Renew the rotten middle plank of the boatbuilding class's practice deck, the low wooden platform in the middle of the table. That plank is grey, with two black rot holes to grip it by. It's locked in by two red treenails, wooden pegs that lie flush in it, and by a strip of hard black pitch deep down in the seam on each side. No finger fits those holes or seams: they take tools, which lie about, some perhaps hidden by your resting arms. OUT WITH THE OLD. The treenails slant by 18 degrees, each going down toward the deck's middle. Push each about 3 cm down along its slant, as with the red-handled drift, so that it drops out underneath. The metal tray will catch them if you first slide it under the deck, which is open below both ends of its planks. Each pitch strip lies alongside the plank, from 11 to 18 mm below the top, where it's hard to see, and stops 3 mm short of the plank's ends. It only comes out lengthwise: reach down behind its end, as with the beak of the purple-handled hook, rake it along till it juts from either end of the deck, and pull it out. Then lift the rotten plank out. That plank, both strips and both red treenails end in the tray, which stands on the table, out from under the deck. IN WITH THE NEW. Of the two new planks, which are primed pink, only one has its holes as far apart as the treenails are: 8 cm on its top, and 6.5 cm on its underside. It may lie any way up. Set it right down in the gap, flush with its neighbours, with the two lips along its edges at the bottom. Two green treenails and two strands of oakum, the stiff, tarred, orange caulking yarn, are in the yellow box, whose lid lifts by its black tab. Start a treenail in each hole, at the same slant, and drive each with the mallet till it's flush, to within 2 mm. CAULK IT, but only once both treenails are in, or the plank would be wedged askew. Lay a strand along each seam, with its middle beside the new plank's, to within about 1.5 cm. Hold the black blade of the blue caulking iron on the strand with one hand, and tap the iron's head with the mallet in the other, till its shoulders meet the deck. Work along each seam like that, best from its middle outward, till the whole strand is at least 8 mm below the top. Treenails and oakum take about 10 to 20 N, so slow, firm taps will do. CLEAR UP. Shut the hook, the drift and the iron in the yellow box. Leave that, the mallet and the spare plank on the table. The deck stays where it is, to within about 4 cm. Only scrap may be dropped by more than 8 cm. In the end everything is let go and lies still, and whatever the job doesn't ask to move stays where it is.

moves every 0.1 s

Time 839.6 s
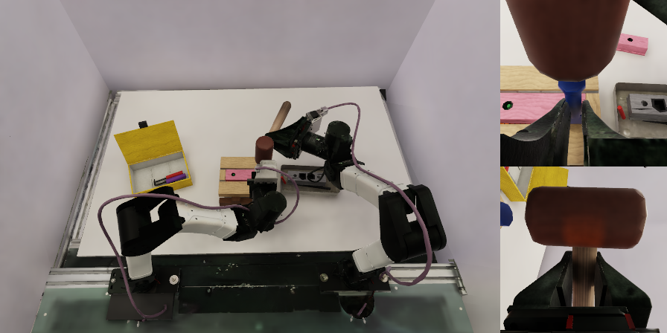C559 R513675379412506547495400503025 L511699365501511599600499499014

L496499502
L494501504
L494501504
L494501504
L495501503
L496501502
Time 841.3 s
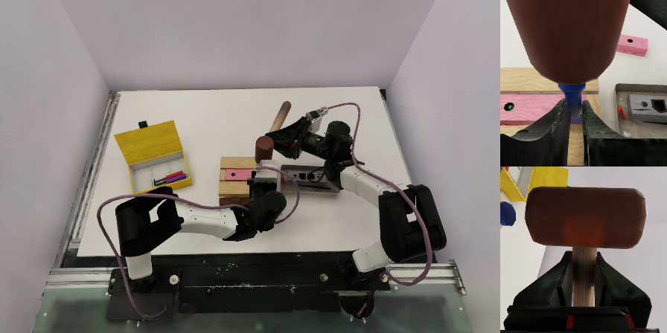C559 R513675379412506547495400503025 L510699365501511599600500499014

L497504502
L497504502
L499503501
L500504501
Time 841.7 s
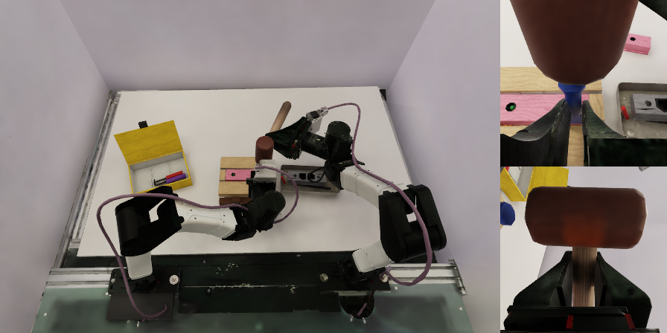C559 R513675379412506547495400503025 L510700366501511599600501499014

L500504501
L500505501
L500505501
L500505500
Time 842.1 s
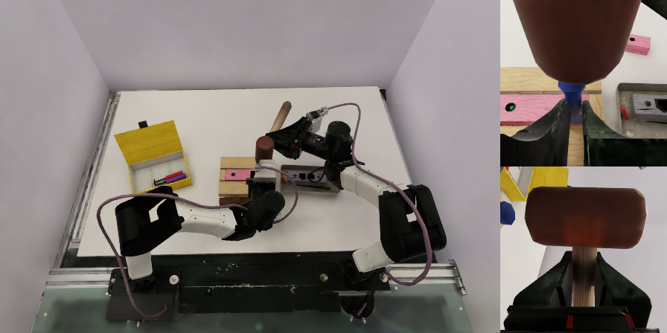C559 R513675379412506547495400503025 L510700366501511599600500499014

R500522500 L500505500
R500545501 L500505500
R500542501 L500507500
R499530504 L500509501
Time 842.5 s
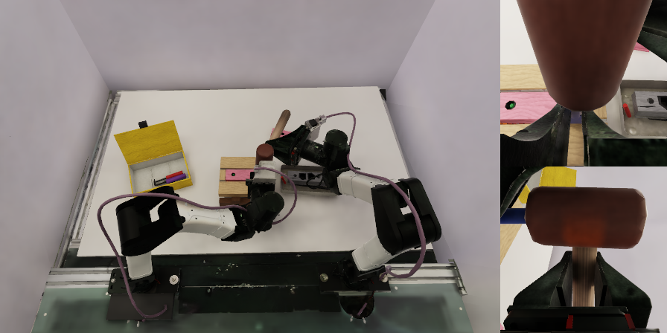C559 R514683378412506547495400505025 L509702366501512599600502499014

R499491504 L502503501
R499467503 L502499500
R499468503 L502500500
R499470503
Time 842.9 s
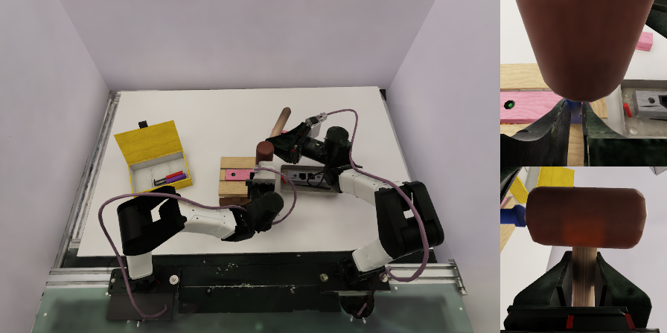C559 R514678378412506547495400504025 L509702366501511599600501499014

R499504503
R499541504
R498543505
R498535505
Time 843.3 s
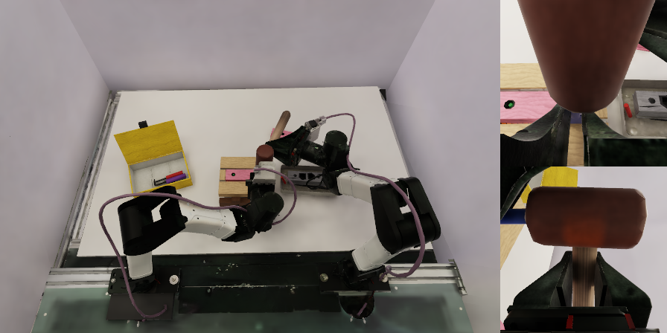C559 R514684378412506547496400505025 L509702366501511599600501499014

R499488504
R499467502 L502500500
R499468502
R499470503
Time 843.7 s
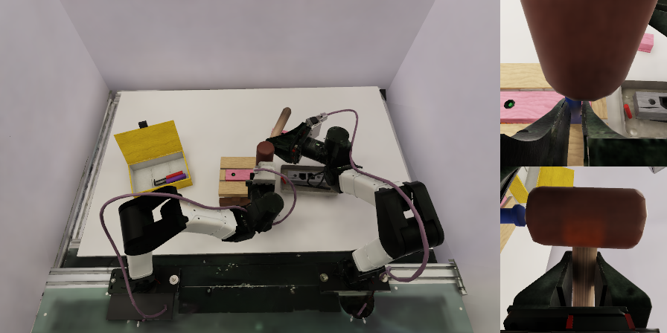C559 R514678378412506547495400504025 L509702366500511599600501500014

R498482503
R498497504
R498500504
R498497505
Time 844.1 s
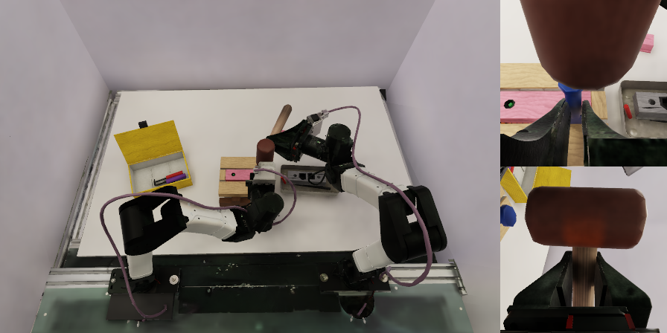C559 R514676378412507547495400505025 L509702366500511599600501500014

R498495504
R499497503
R499500502
R499503501
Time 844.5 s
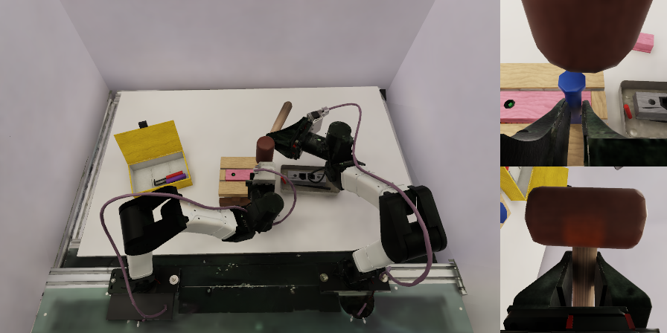C559 R514675378412506548495400503025 L509702366500511599600501500014

R499502501
R500502501
hold
hold
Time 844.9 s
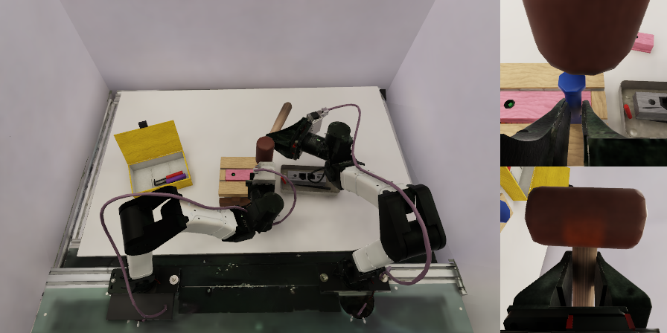C559 R514676379412507548495400504025 L509702366500511599600501500014

hold
R499497500 L504498498500501498490
R499496500 L507497497500502497490
R502496500 L511495496500502496490
R504496500 L514492497501502495490
R509496500 L518490498500502495490
R512497499 L519489498500502497490
R515497498 L516489498500501499490
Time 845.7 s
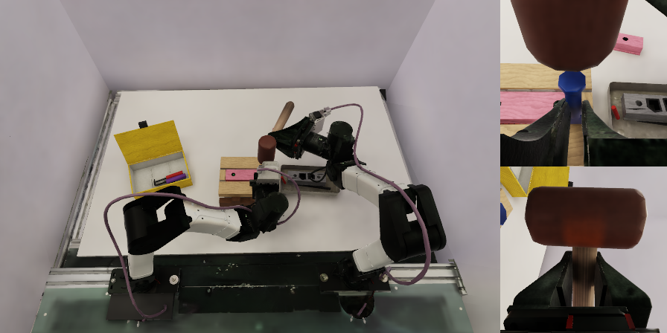C559 R516676380413507549495400504025 L514701366502510599600497499014

R515497495 L513490499500500501490
R514497492501497500490 L509493499500499503490
R513497490500496500490 L508493499500498505490
R509497489500496500490 L504494499500498504490
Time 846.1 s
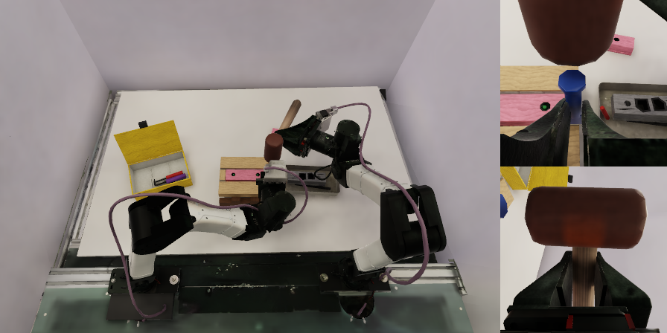C559 R520675382414506550495400503025 L518701366503511599600498498014

R504497488500496500490 L501494499500498503490
R501497488500496500490 L497494499500498502490
R500497488500496500490 L497494499500498502490
R500498489499497500490 L496494499500498502490
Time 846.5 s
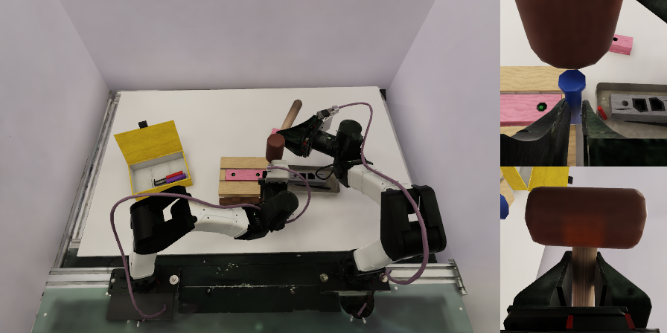C559 R521675381413506549495400503025 L519700366502511599600498498014

R500497489 L496495499501498503490
R500498491 L496495499501498502490
R501500493 L496495499501498502490
R501504496 L496495499
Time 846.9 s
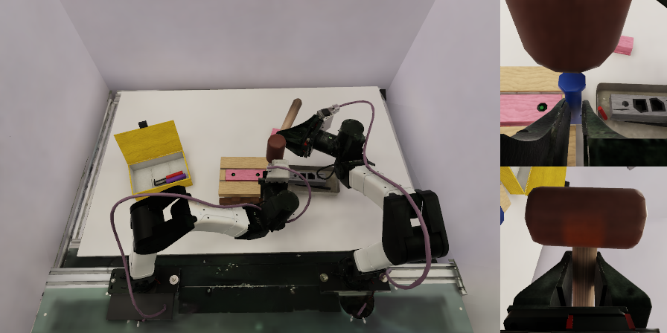C559 R521673379412505547495400501025 L518700366502511599600499498014

R501507499 L496496499
R501507500 L497497499
R500504501 L498497499
R500502501 L499498499
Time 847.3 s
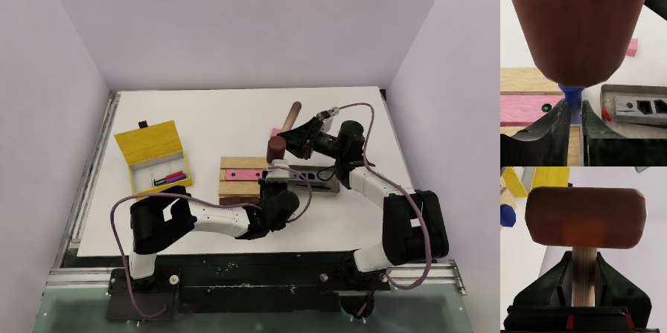C559 R521674378412506547495400504025 L517700366500510599600500500014

L500498499
L500498499
L500498499
hold
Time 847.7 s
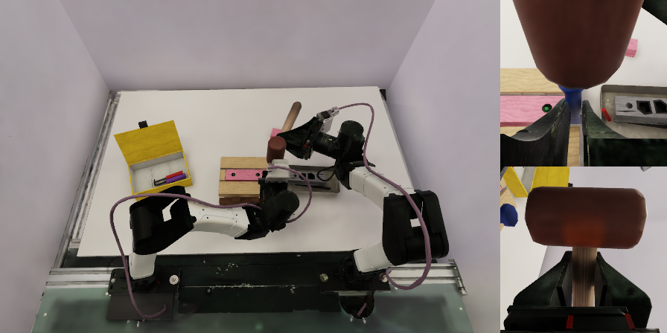C559 R521675378412506547495400504025 L518699366500510599600500500014

hold
hold
L500503500
L500503500
R489496501 L486498502
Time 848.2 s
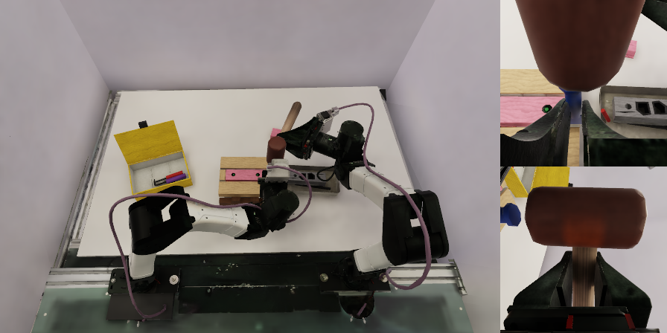C559 R521675378412506547495400504025 L517698366500510599600500500014

R479491500501499500490 L472493503499499501490
R472490500 L459492503
R467488500 L456492504
R467489504 L453501506
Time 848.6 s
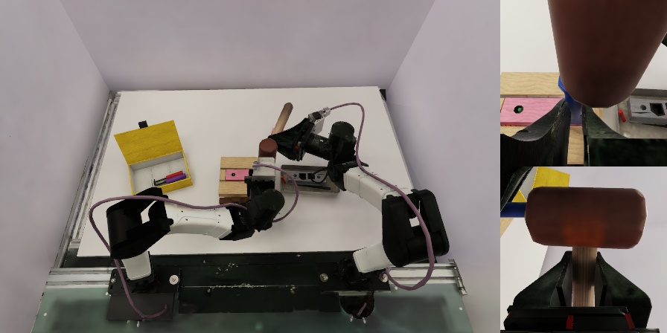C559 R514674376411506545494400503025 L507694364500510599600499500014

R468491508 L454508506
R469495510 L456510505
R469496510499503501490 L459508505
R473494509500503502490 L466505505
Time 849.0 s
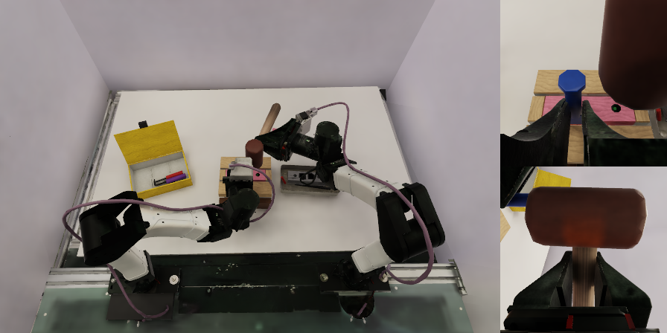C559 R505675376411508545492400504025 L492696364498511599600501502014

R477491509501503502490 L472504505
R485488508501502503490 L485504504
R490485509502502504490 L493505504
R494484508502502504490 L498505504
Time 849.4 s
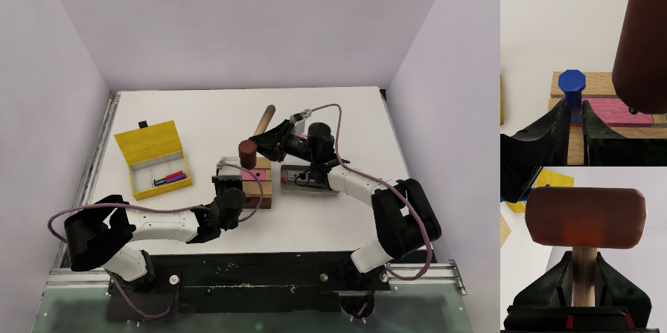C559 R502677377412510546491401505025 L487695365499511599600500501014

R494483506503501504490 L499506503
R494483505503500504490 L498506503
R493483505503500504490 L498506503
R494485504503500503490 L498506503
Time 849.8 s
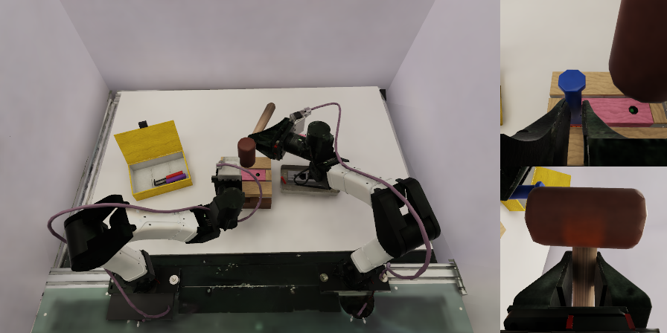C559 R501675378412508547493400504025 L487696365500511599600500500014

R496489502502500502490 L499505503
R499496500 L500504501
R500500500 L501504501
L500504500
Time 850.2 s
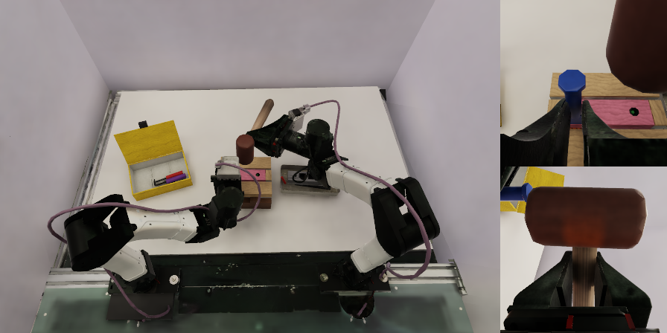C559 R500672378412506547495400503025 L487696366500511599600499500014

L500504500
L500502500
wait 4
R494503500 L500502500
R487505500 L500504500
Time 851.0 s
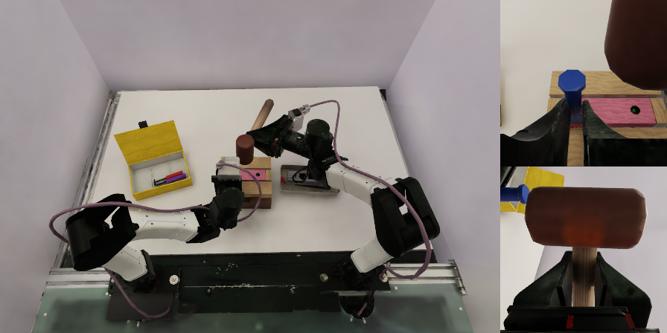C559 R499673378412506547495400503025 L487697366500511599600500500014

R481505500 L500506500
R479505502 L500507500
R480501503 L499506500
R481499505 L500505500
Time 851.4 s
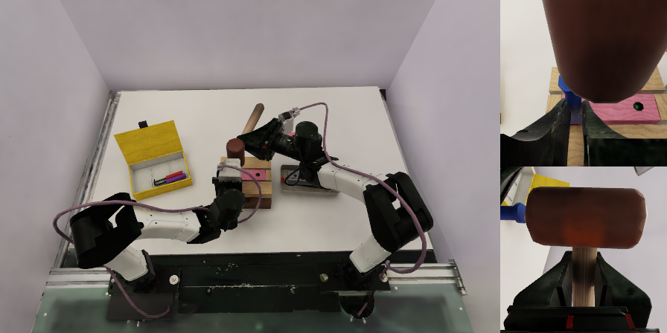C559 R493676377411508545493400505025 L487700365500512599600501500014

R487496505502502502490 L500504500
R493495505502502502490 L500503501
R499495505502502502490 L500503501
R501494505502502502490 L499503500
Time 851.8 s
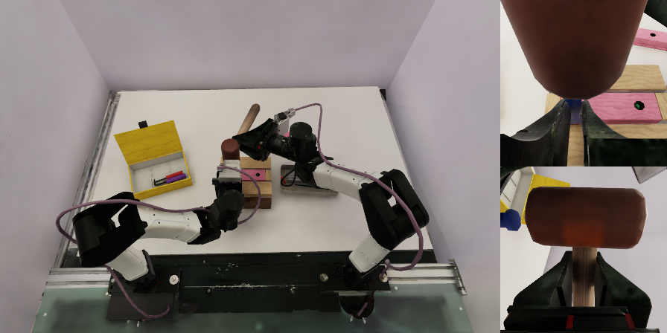C559 R490676377411509546493400505025 L487701366500511599600501500014

R501493504502501502490
R501494503
R500517503
R500541503
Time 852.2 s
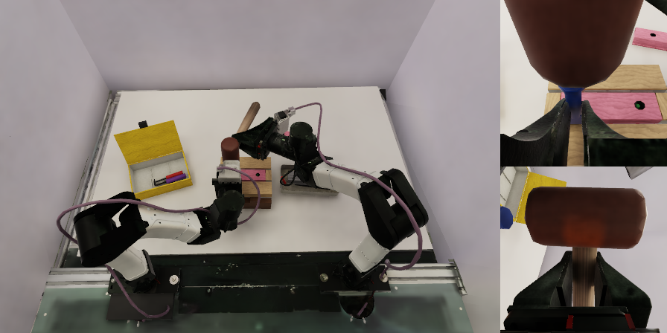C559 R489676378411505546495400502025 L486701366500511599600500500014

R501543502 L500502500
R503538498 L500505500
R505495496 L500505500
R505469495
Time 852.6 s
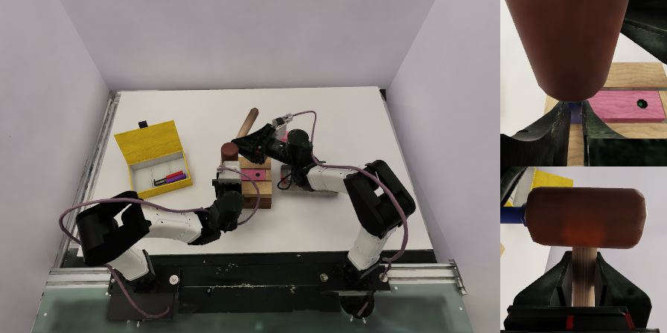C559 R489683379412505546496400504025 L486702366500511599600501500014

R505469495
R505470495
R505503495
R504541496
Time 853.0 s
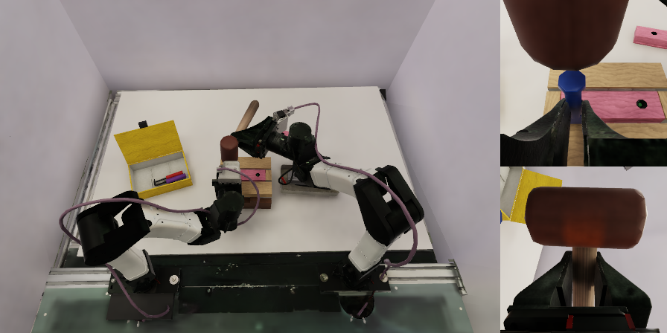C559 R489675379411503546498400501025 L486702366500511599600500500014

R504546496498500497490
R504541497497500497490
R504500496498500497490
R505468495
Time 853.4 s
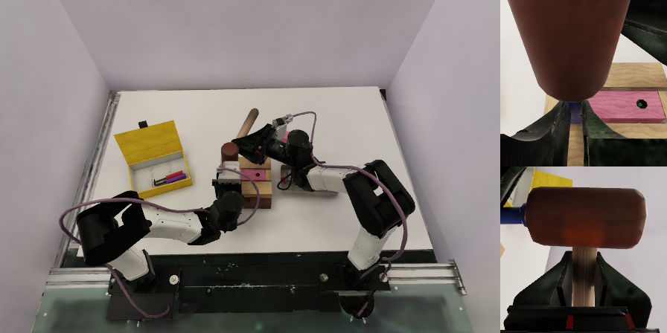C559 R489683379412505546497400505025 L486702366500511599600500500014

R505469495
R505470495
R505482495503500499490
R504498495500500497490
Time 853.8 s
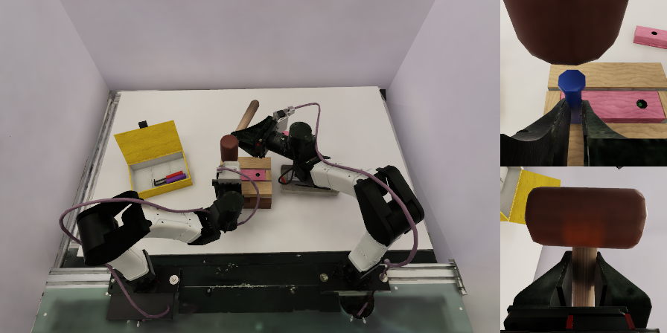C559 R489674379412503547498400503025 L486702366500511599600500500014

R504505496499500496490
R504504496499500497490
R504501496
R504498496
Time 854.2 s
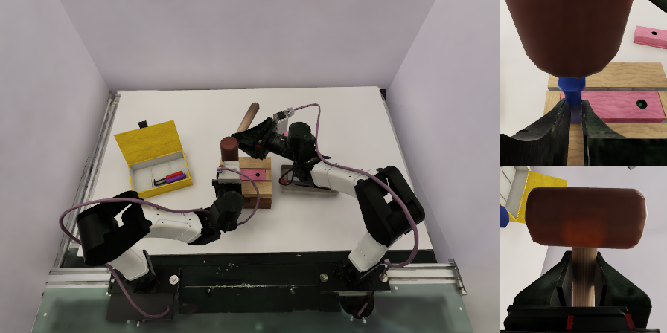C559 R489676379412506546495400505025 L486702366500511599600500500014

R503497497
R502499497
R501504499
R500507500
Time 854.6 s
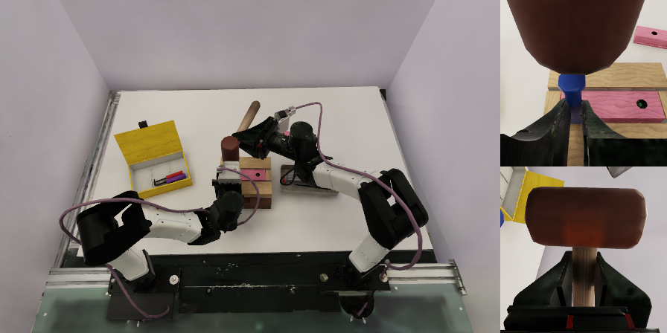C559 R490674378412505546495400503025 L486702366500511599600500500014

R500505500
R499503501
R500502501
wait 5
R499499501 L504498499501501499490
R499498501 L507497498501503498490
R504498502 L510495498501503496490
R510498504 L514493499501503495490
R517498503 L518491499501503495490
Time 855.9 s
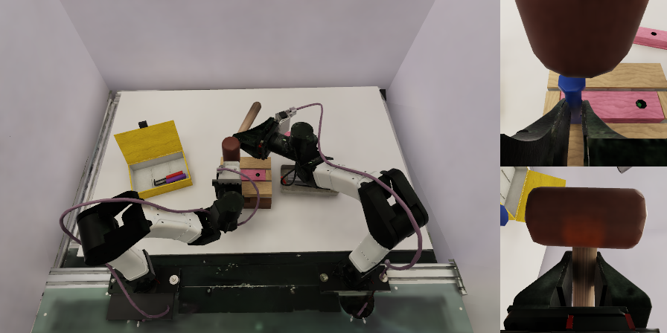C559 R491675379412506547495400504025 L487702366500511599600500500014

R522497501500500500490 L522489499501503496490
R524496497 L523488499501502497490
R523491493 L521488500500501499490
R522487491502497500490 L517491500
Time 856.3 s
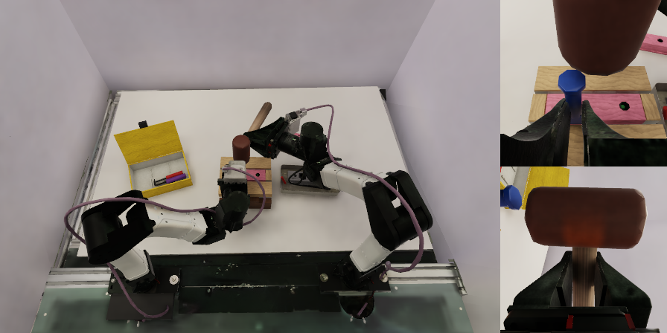C559 R499677381414507550495400505025 L491700366501510599600499499014

R522488491502496500490 L514494500499499502490
R515492491502496500490 L511495500
R508496491501496499490 L509496500
R501499491500496499490 L506496500
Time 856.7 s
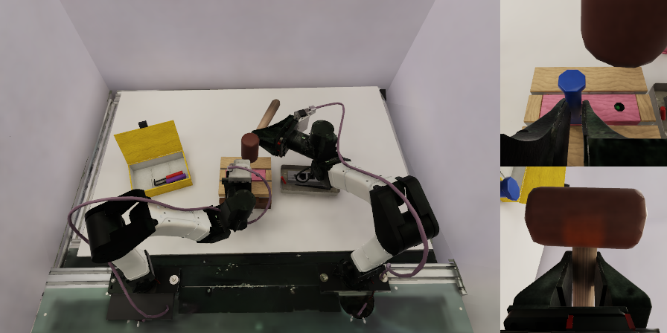C559 R504675381414506550495400504025 L493700366500511599600501500014

R500498492500497499490 L506496500
R500497493500497499490 L506495500
R500497493 L506495500
R500497494 L506496500
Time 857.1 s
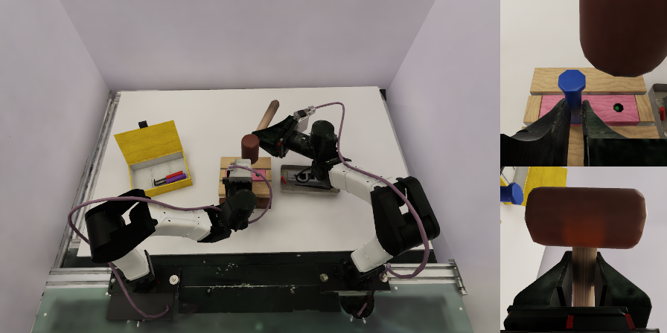C559 R504675380413506549495400503025 L494699366500511599600501500014

R499497495 L504497499
R500499498 L502499499
hold
hold
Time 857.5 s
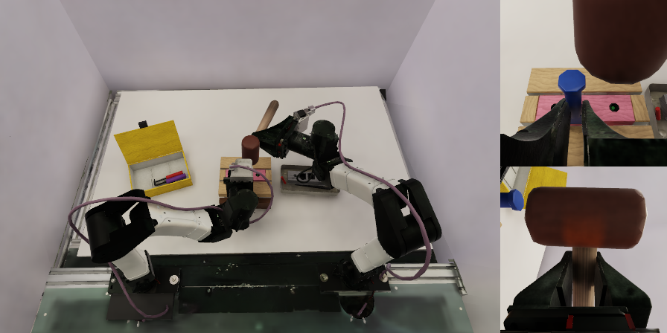C559 R504674379412507547494400503025 L495699366501511599600500499014

hold
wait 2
R500496501 L500496501
R500493501 L500494500
R498492506 L495490507
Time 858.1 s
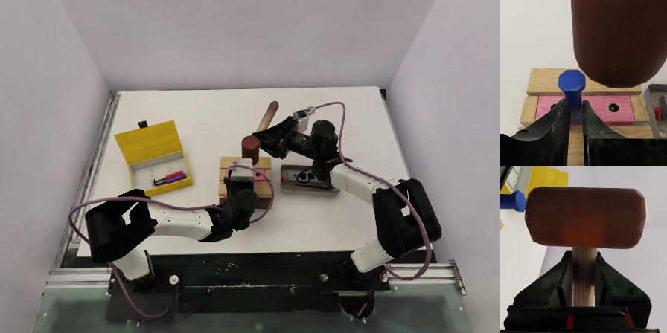C559 R504675379412508547494400505025 L495699366500511599600501499014

R497490512 L489488513500499500490
R494489522 L482490522
R491491531 L478491529
R490500534 L478493530
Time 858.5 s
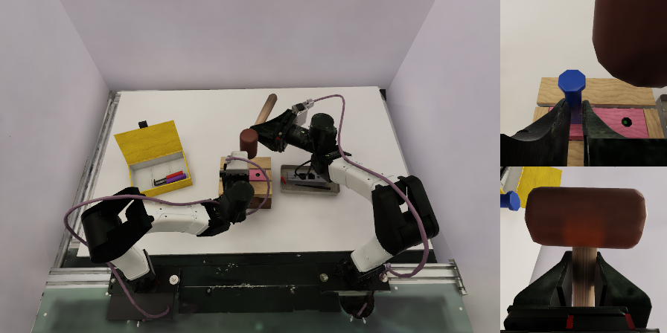C559 R502670383412505547495400502025 L490698371497512599600501503014

R492509533 L482496527501503499490
R495509523 L490496515501504499490
R497504515 L496497507501504499490
R498500509 L499498501501504500490
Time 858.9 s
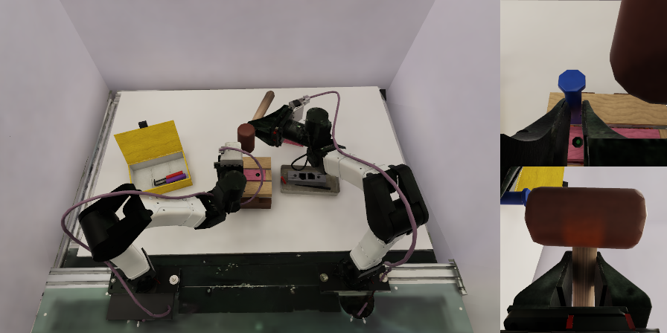C559 R501673388412507547494400504025 L487697377497512599600500503014

R498499508 L498498500501504500490
R498500508 L497498500501503500490
R499500507 L497498500501503500490
R500502504 L496498500
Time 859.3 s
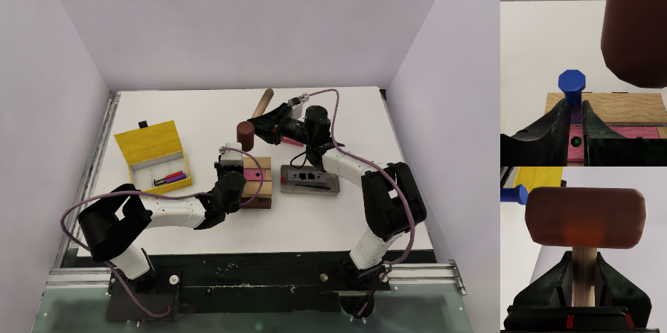C559 R500673389412507547494400504025 L487697376499512599600500501014

R500502502 L496498500
L497498500
L499500500
hold
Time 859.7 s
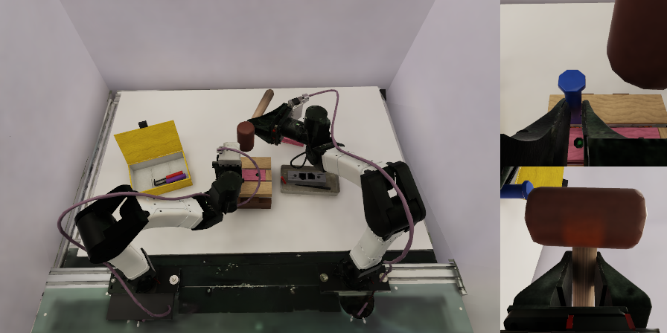C559 R500673390412507547494400504025 L486696376500511599600500500014

hold
hold
hold
hold
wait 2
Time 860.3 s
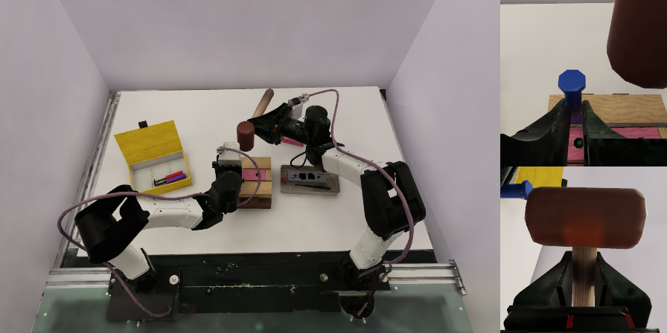C559 R500673390412507547494400504025 L486696376500511599600500500014

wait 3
R492501499 L499504500
R484502498500499501490 L499506500
R479503499 L499508500
R475504499 L500509500
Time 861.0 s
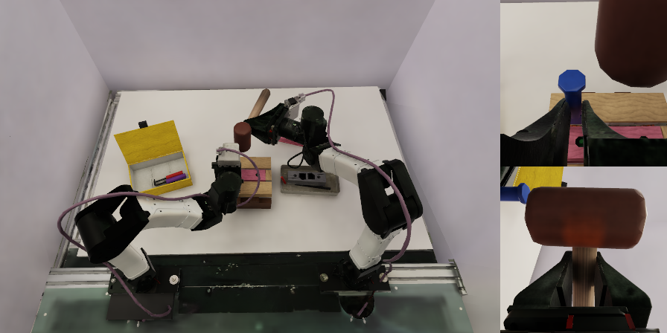C559 R497674389411506545494400503025 L486697376500511599600500500014

R476503500 L503509499
R478501502 L504509498
R485499504500503501490 L504508498
R492498504499503501490 L504507498
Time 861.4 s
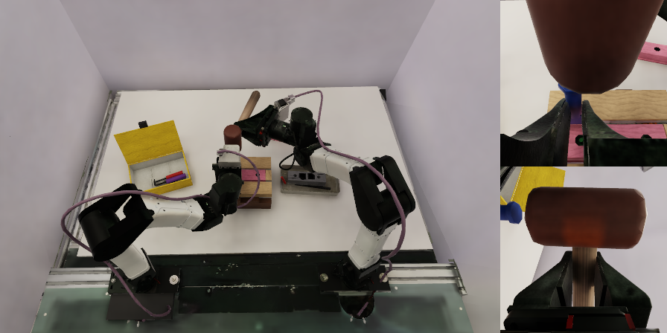C559 R490675389410506544494400502025 L486699376500511599600501500014

R497498503499503501490 L503507498
R499498503499503501490 L503506498
R499498502 L502505498
R498498502 L502504498
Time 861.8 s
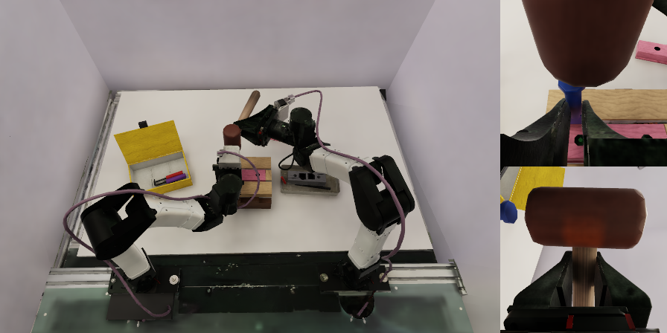C559 R490675389411506545494400502025 L486700376500511599600500500014

R498521501 L502504498
R498543500 L502504498
R499543499 L502506498
R501539497496500499490 L501508499
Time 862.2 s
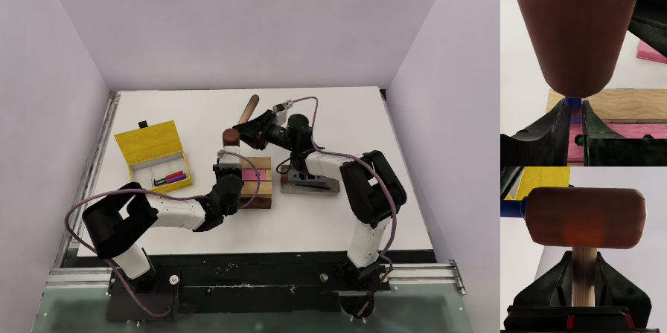C559 R489682391412504546496400501025 L486702377499511599600501500014

R502497496497500499490 L501506499
R502469495
R502469495 L502500499
R502470494 L502499499
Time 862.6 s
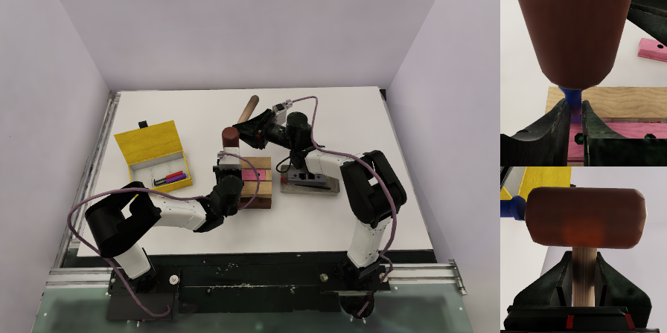C559 R489680391412506546495400504025 L486702377499511599600500501014

R503500493 L501500499
R503534493 L501500499
R502539494 L501500499
R502536495 L501501499
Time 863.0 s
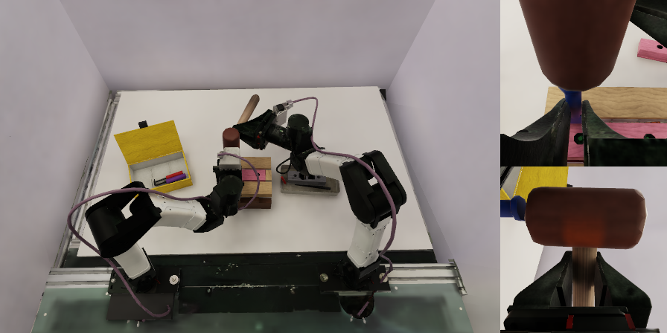C559 R489682391412504547496400502025 L486702376499511599600500501014

R502500495
R502467494
R502469494
R503470494
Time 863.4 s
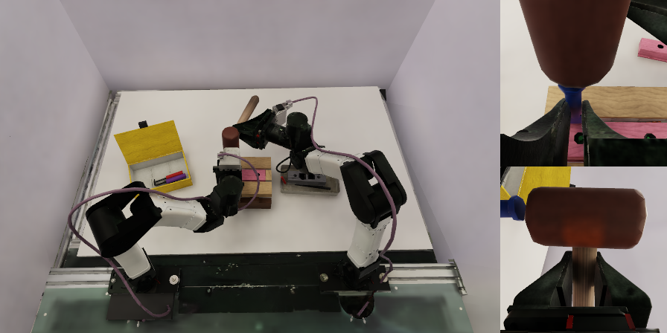C559 R489680391412506547496400505025 L486702376499511599600500501014

R503477492
R503490493
R502496493
R502495494
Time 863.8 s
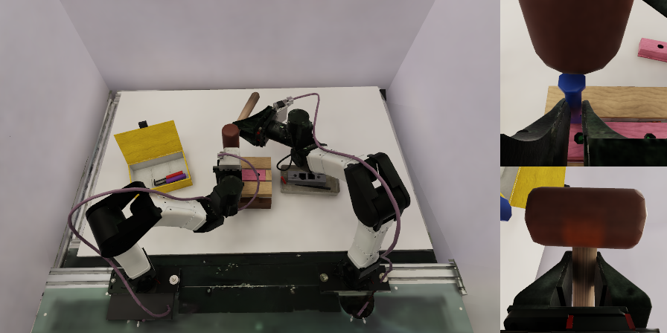C559 R489677391412507547495400505025 L486702376499511599600500501014

R502493494
R502492495
R501495496
hold
